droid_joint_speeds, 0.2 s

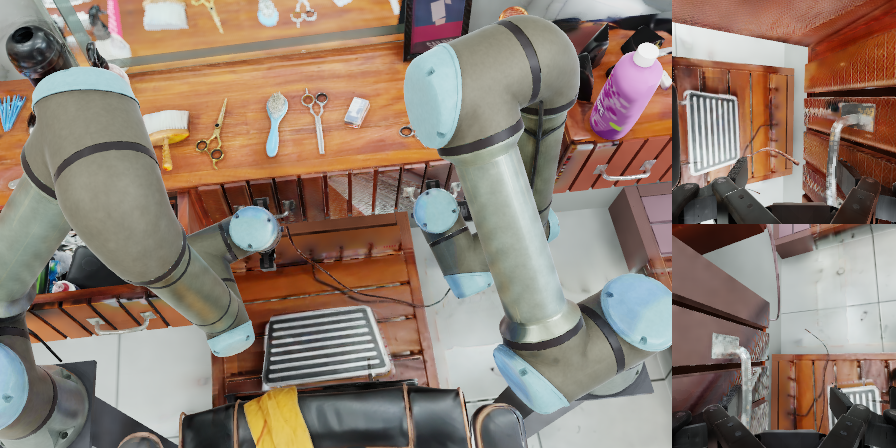R joints 111 -40 144 -214 -108 -70, 359 -279 75, 40 -18 -90, -91 0 -40, 87. L joints 16 -47 130 -180 -68 18, 358 86 76, 41 0 -91, 91 1 41, 88. Camera -260 -21 1334, 45 -3 -89, -11 -99 -2

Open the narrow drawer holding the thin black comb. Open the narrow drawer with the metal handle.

[0.01, 0.05, 0.01, -0.06, -0.01, 0.01, 0.00, -0.02, 0.02, 0.01, -0.03, 0.00, -0.03, 0.00]
